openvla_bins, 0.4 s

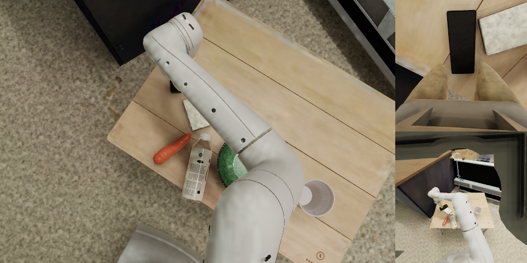R -55 -160 965, -1 13 99, 0 99 -13, 59. Camera 1012, 0 -14 -99

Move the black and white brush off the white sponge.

128 134 168 126 128 128 136
